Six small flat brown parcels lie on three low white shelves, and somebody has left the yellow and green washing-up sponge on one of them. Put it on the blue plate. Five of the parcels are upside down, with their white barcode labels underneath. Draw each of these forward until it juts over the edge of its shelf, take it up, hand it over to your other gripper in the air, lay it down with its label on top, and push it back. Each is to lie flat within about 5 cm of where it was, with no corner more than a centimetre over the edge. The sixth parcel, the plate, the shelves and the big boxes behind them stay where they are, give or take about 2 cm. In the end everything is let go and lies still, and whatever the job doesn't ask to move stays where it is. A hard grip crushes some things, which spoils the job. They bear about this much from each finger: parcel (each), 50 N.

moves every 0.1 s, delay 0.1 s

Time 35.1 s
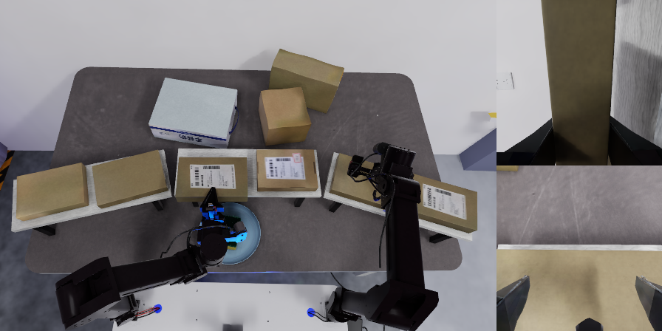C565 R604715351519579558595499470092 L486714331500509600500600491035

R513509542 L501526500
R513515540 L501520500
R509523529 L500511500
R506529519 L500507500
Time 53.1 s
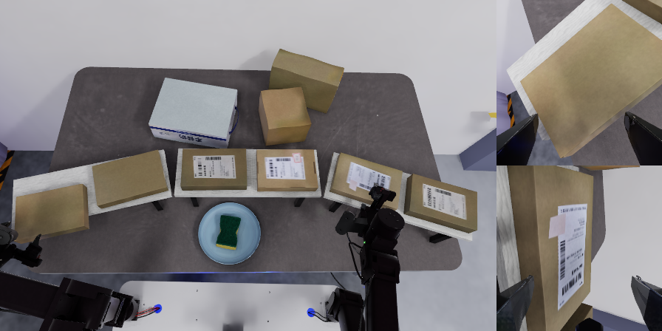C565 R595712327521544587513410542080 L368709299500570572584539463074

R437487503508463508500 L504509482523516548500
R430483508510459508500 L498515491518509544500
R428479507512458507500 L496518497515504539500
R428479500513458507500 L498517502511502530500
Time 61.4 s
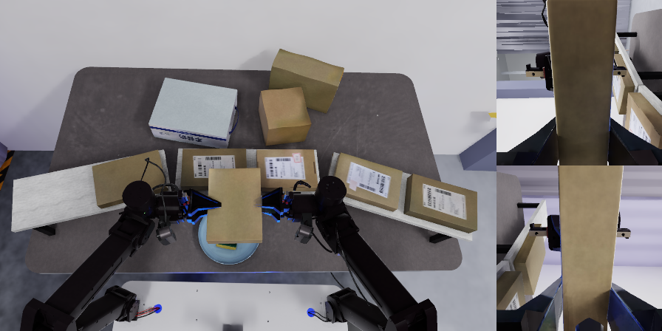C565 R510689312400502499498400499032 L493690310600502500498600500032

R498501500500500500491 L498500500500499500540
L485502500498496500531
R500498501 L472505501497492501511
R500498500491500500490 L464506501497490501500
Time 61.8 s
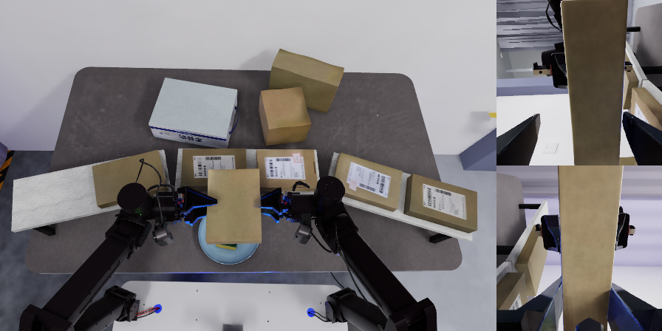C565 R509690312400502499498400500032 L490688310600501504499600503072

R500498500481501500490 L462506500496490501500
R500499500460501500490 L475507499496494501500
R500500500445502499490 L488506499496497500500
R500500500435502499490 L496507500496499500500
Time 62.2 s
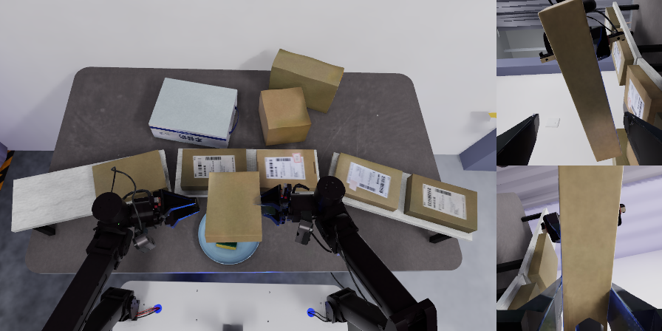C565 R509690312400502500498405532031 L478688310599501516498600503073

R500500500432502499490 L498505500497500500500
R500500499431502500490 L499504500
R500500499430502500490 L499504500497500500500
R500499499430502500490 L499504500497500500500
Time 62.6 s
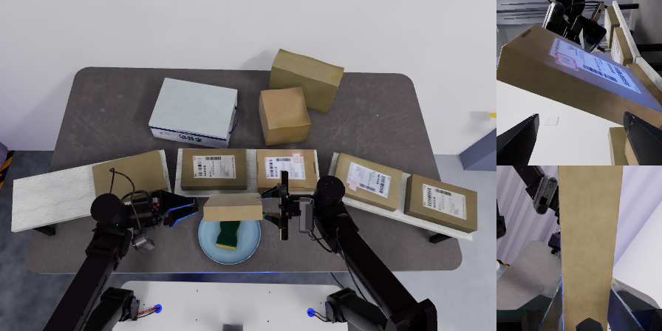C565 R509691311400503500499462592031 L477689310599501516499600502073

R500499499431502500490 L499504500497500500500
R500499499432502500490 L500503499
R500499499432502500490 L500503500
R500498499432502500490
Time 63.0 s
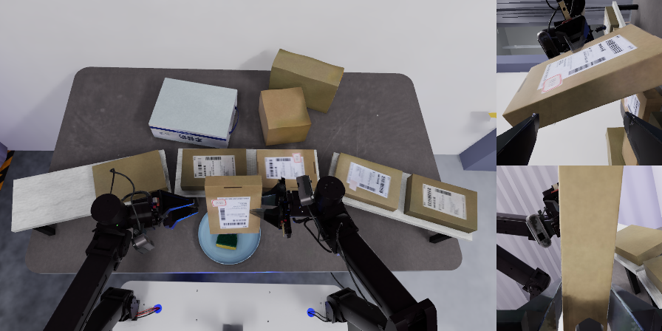C565 R509691311400504501502547588031 L477689310599501516499600501073

R500498499432502500490
R500498500439502500490
R500497500445501500490
R500497500465501500490
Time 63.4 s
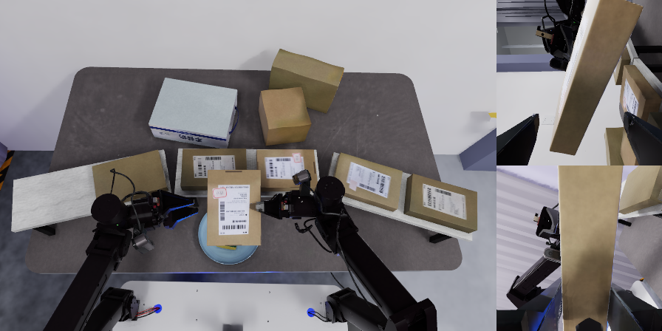C565 R509690310400504500504597524031 L477690311599501516499600500073

R500497500482500500490
R500497500495500500490
R500497500
R500497500
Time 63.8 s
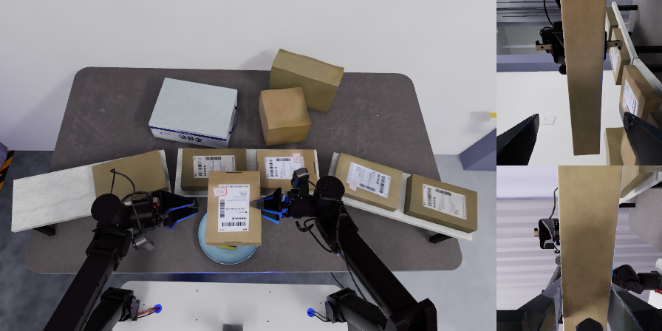C565 R509691310400505500505600498031 L477690311599501516499600500073

R500496500
R500497500
R500497500
R500498500
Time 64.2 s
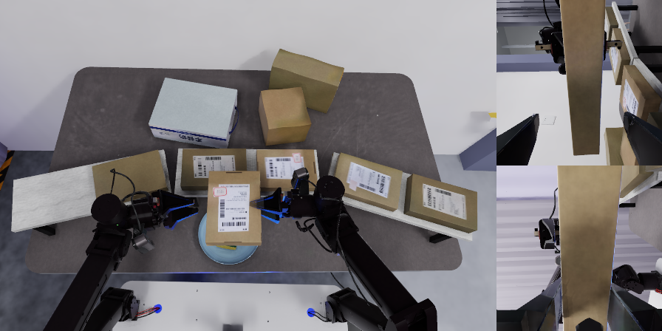C565 R509690310400505500505600498031 L477690311599501516499600500073

hold
hold
hold
hold
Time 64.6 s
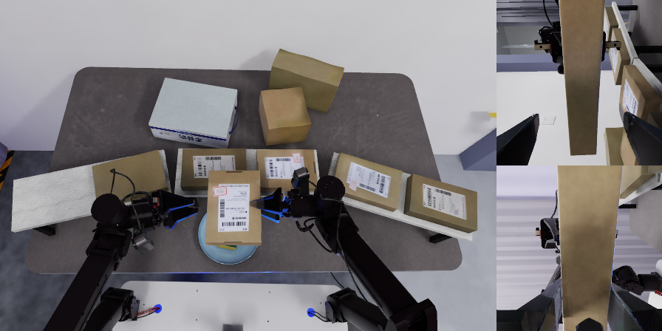C565 R509690310400505500505600500031 L477690311599502516499600500073

L505499499500502500500
L511499499500504500500
L522498499501507499500
L530497500501509498500
L529496500501509498500
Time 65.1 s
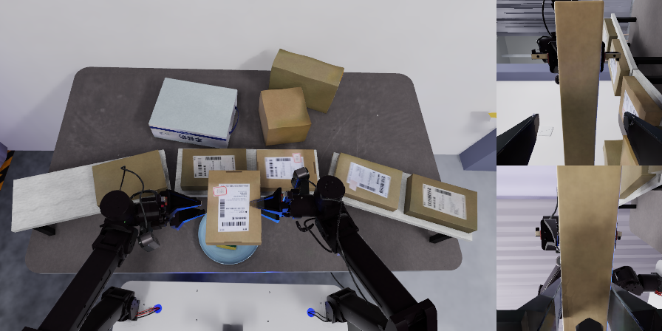C565 R509690310400505500505600500031 L483691310600501508499600498073

L526495500502507498500
L516496500502504499460
L507496501501501499460
L502497502501500499462
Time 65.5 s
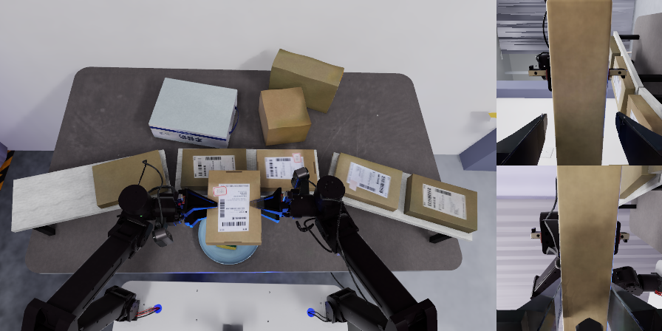C565 R509690310400505500505600500031 L491691309600500499500600499050

L502498502501500499481
R500500500500500501540 L501499501501500500490
R500500500499500501540 L501499501500499500491
R500501500498500500531 L501498501501499500491
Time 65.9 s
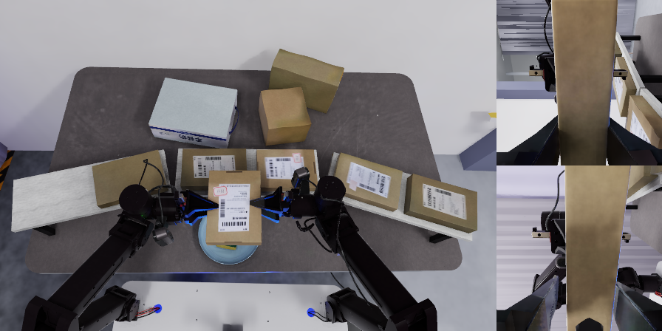C565 R509689310400504500504600502053 L492690309600500499500600498031

R500503500498500499511 L500497501
R500503500 L500497500
hold
hold
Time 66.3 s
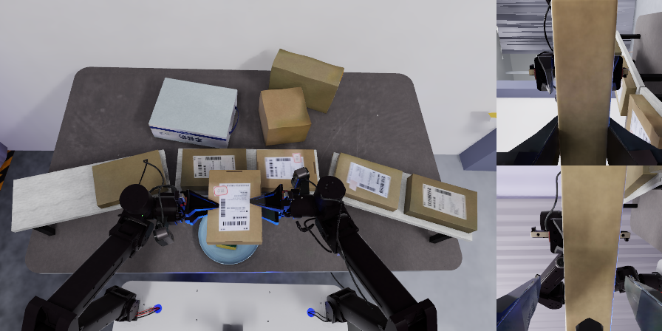C565 R509690310400504500504600500073 L492690310600500499500600499031

hold
R504500501500502500500 L500500501
R509499501500503500500 L499500501
R525499502500510500500 L487500511500494500490
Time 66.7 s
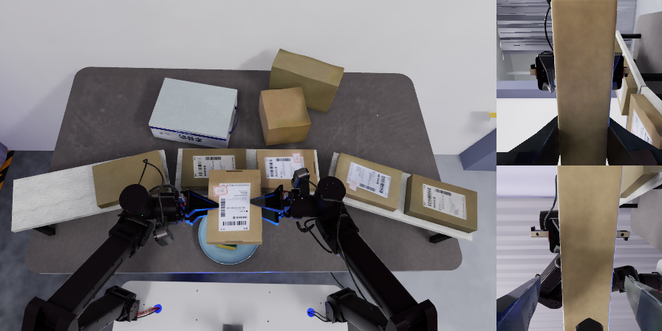C565 R510689310400504500504600501073 L492690310600500499500600500031

R539500503499515500500 L476501522500489501490
R545499507501523499500 L458502532499481501490
R545500510501528499500 L446505538498476502490
R546502516504536498500 L437505536498473502490
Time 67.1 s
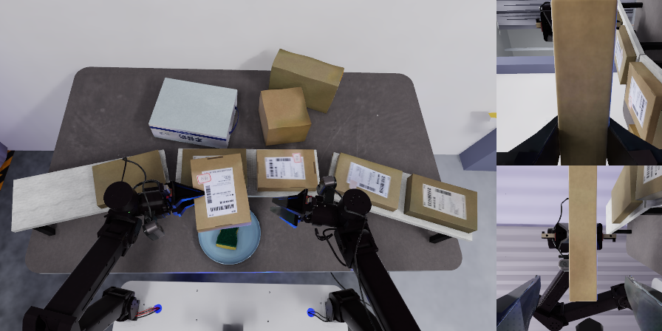C565 R524688311403504523505600502073 L480689319598500518500600501031

R548503519505540498500 L434506532498472501490
R550504518505541498500 L432507525498472501490
R552505515505540499500 L430507520498472501490
R539504509503529499500 L428508512497472501490
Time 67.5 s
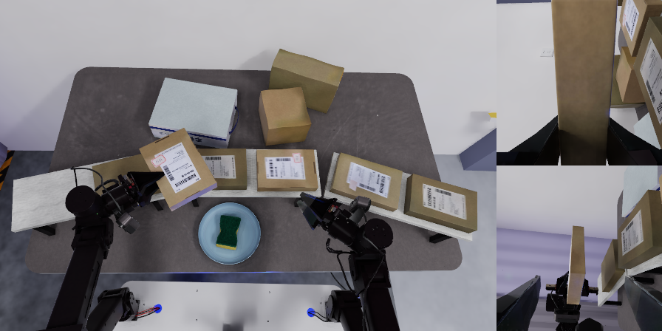C565 R542689316425502566509599507073 L453690332584502554498600499031

R526503506502519500500 L427508507497472501490
R512502503501509500500 L427509499498472501490
R506502502500504500500 L427511494498471500490
R503500501 L429512486498471500490
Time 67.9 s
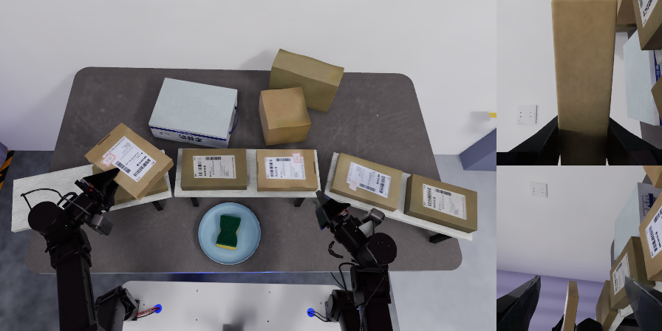C565 R550690318441500581511599508073 L424692334556504583497600496031

R502500500 L430512481498471500490
L433515474498470500490
L435517469498470500490
L441522464498470500490
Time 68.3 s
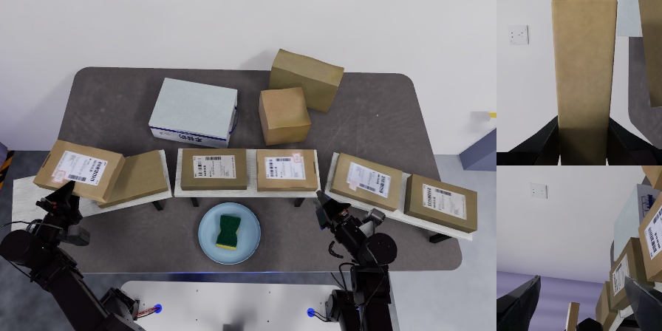C565 R550690318442500581511599508073 L396697326518506598499600494031

L444526461498471500490
L459530467498476500490
L471531474499482501490
L486521486500490501490
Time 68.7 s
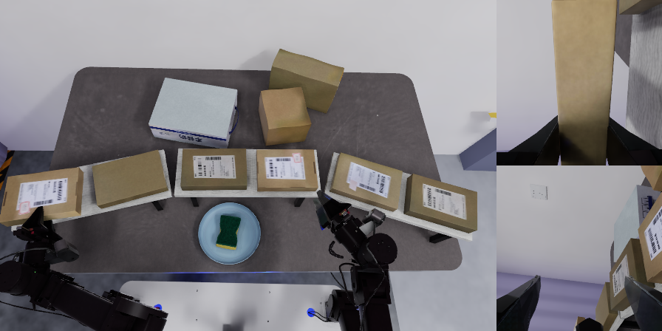C565 R551690318442500581511599508073 L376707313481509598503600491031

L495508494500496502490
hold
hold
L502502500
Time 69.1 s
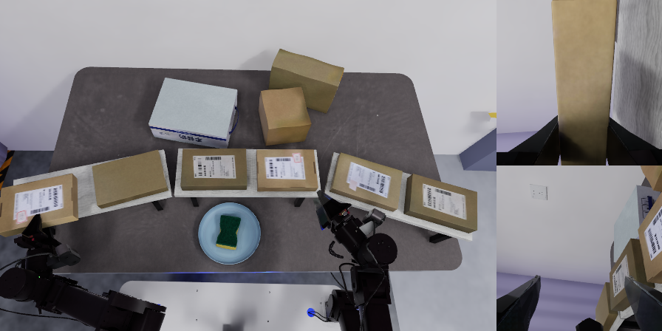C565 R551690318442500581511599508073 L374711310475510596502600491031

L502501500
hold
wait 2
L501506500
L501511501
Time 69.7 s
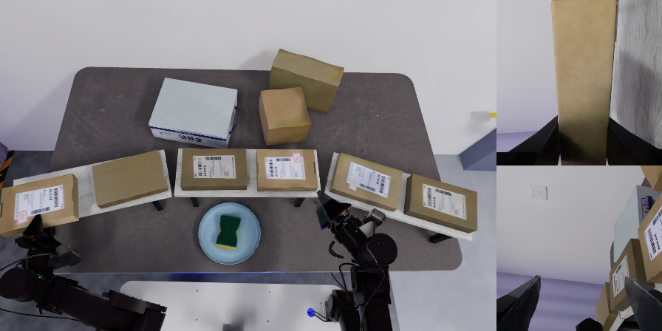C565 R551690318442500581511599508073 L374711310475510596502600491031

L501520501500501499490
L501526501
L502524501
L502518501
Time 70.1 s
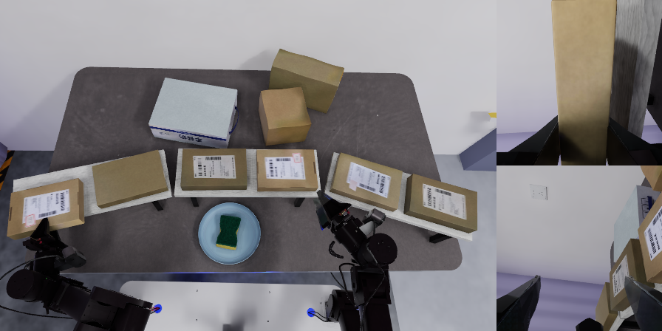C565 R551690318442500581511599508073 L374721310476511596505599490031

L500510501
L500506501
L500503500500500500540
L500502500500500499540
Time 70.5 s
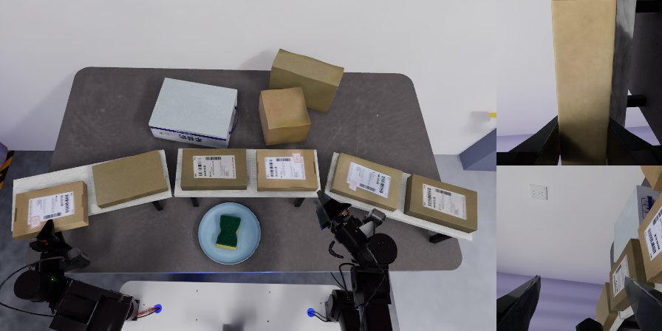C565 R551690318442500581511599508073 L375724311476510597502600491036

L500502500500500498540
L500502499500500498530
L502503493499500498517
L503503486498500498506
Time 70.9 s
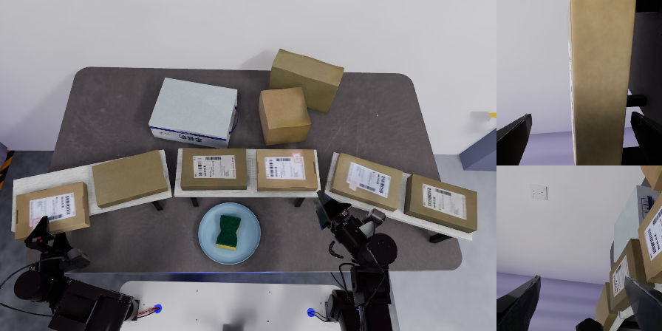C565 R551690318442500581511599508073 L374724310476509597502600491088

L507503480496500498500
L509503476495500498500
L509502480496501497500
L508501484497502496500
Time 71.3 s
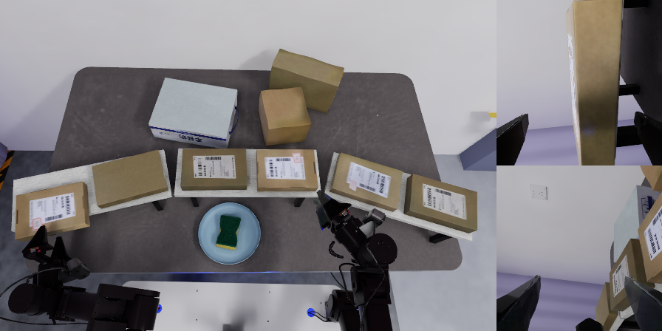C565 R551690318442500581511599508073 L376723302474513596501599487091

L505495491497501497500
L503490497497501497500
L499483505496501497500
L497479510495500497500
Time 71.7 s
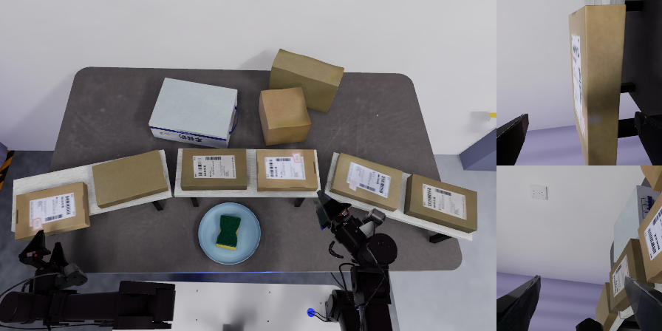C565 R551690318442500582511599508073 L377720300476517595503598483091

L494486520497499498500
L492495527498499497500
L489497531
L488497532
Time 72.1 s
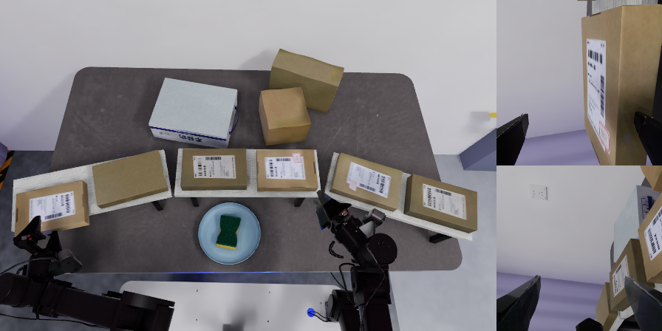C565 R551690318442500582511599508073 L376715308478522595504598479091

L489497527
L491497521502498500500
L495497510
L497497501
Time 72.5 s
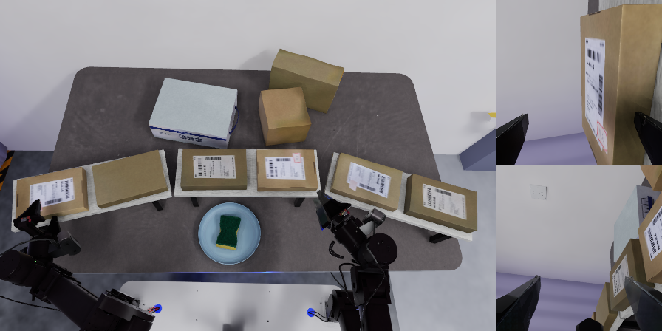C565 R551690318442500582511599508073 L373716318477522595505598479091

L501494489500499498500
L504491481500499495500
L509480496499499481500
L512471513498498467500
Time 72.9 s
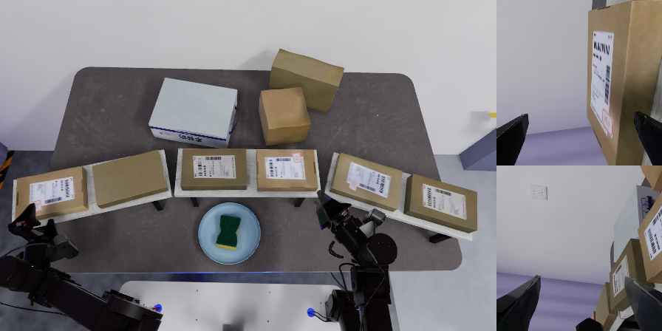C565 R551690318442500582511599508073 L373712314476522595509598480091

L521474528494493452500
L529483535490488442500
L540493534486482439500
L546499530482478441500
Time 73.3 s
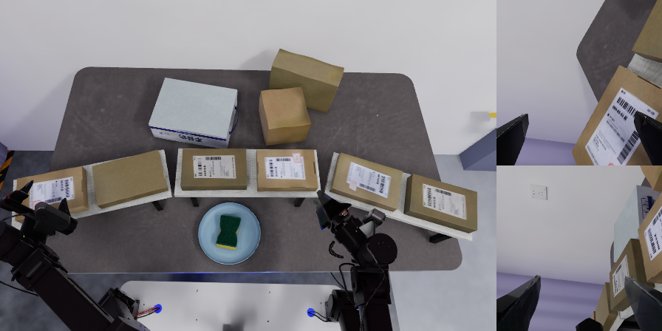C565 R551690318442500582511599508073 L382700326487539591560576476091

L553505525480472447500
L557508521478468452500
L557516519480465462500
L554522520482463471500
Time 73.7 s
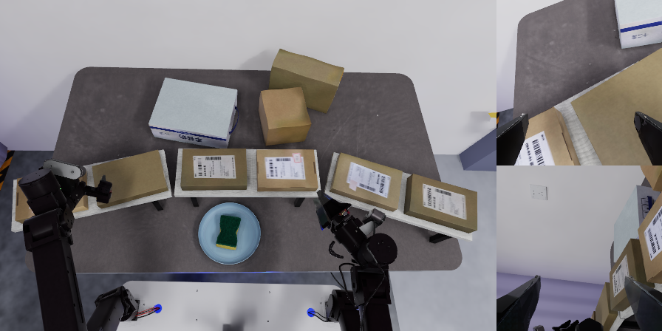C565 R551690318442500582511599508073 L405700338496566575597519488091

L540531523488469482500
L527535525494476490500
L511525518499485496500
L503514512501492499500
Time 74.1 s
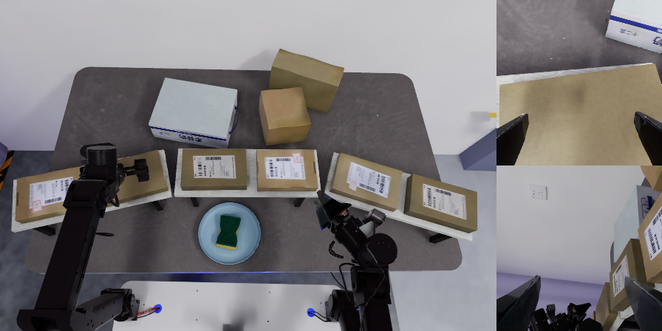C565 R551690318442500582511599508073 L421713346490579560598499518091

L497503506502496500500
L498501504
L498500502
L498499502
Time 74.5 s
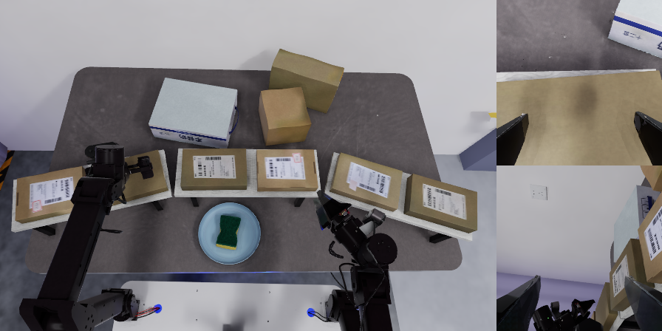C565 R551690318442500582511599508073 L421715348488579560597497523091

L498500502
L498500501
L499499501
hold
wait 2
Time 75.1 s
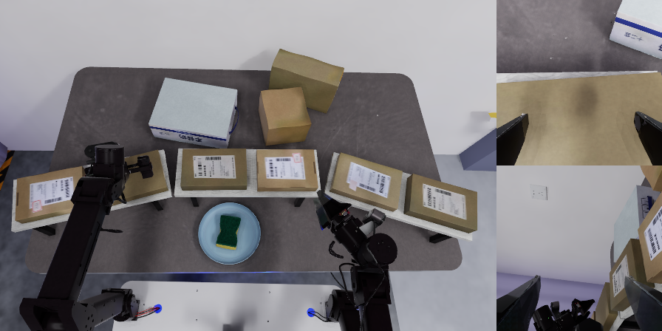C565 R551690318442500582511599508073 L421715348487579560597498523091

hold
L499499508
L497498515
L493499529
L492500540
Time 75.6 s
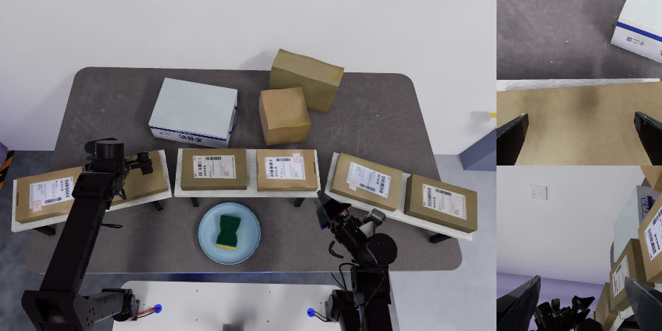C565 R551690318442500582511599508073 L420715352487579560597498524091

L491509543
L490516541
L492525530
L496531519
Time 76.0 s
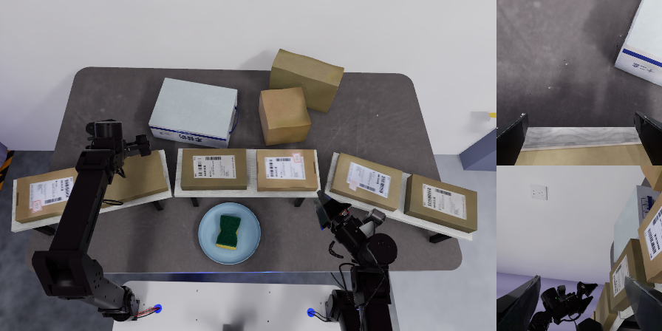C565 R551690318442500582511599508073 L415720367486579560597498525091

L500524507
L501515500
R494499500496499501500 L503504492
R487497499492498502500 L505500485
